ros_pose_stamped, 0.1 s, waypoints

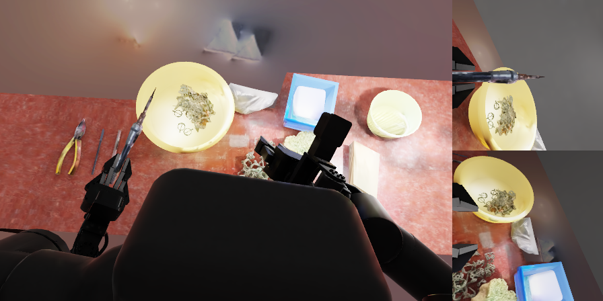R 314 -40 205, 60 38 -71, -2 -88 -48, 42. L 233 278 159, 95 1 -32, -13 -90 -41, 16. Camera 69 9 900, 30 6 -95, 18 -98 0
right_pose: {position: {x: 0.3143, y: -0.0402, z: 0.2050}, orientation: {x: -0.920, y: 0.086, z: -0.302, w: 0.234}}
right_gripper: {position: 0.0415}
left_pose: {position: {x: 0.2328, y: 0.2778, z: 0.1587}, orientation: {x: -0.793, y: 0.175, z: -0.568, w: 0.134}}
left_gripper: {position: 0.0161}

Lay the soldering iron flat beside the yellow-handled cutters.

right_pose: {position: {x: 0.3128, y: -0.1036, z: 0.1972}, orientation: {x: -0.928, y: 0.024, z: -0.335, w: 0.158}}
left_pose: {position: {x: 0.2179, y: 0.3988, z: 0.1396}, orientation: {x: -0.847, y: 0.078, z: -0.519, w: 0.081}}
left_gripper: {position: 0.0000}
